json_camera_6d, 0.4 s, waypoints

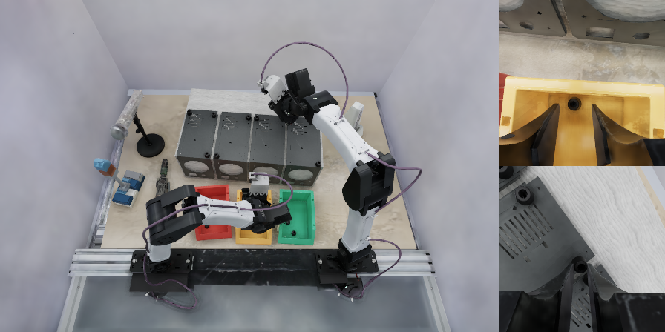R 116 -177 950, -36 -14 92, 62 -77 12, 15. L 8 124 979, -11 -44 89, 99 -1 11, 33. Camera 970, 1 -47 -88
{"right": {"position": [0.116, -0.177, 0.950], "rotation": [-0.693, -0.620, -0.369, 0.624, -0.772, 0.125], "gripper": 0.015}, "left": {"position": [0.008, 0.124, 0.979], "rotation": [0.039, -0.900, -0.435, 0.994, -0.011, 0.112], "gripper": 0.033}}

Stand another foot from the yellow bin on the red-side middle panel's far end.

{"right": {"position": [0.117, -0.177, 0.947], "rotation": [-0.690, -0.622, -0.370, 0.628, -0.769, 0.122], "gripper": 0.011}, "left": {"position": [0.007, 0.124, 0.978], "rotation": [0.045, -0.902, -0.430, 0.993, -0.007, 0.119], "gripper": 0.033}}
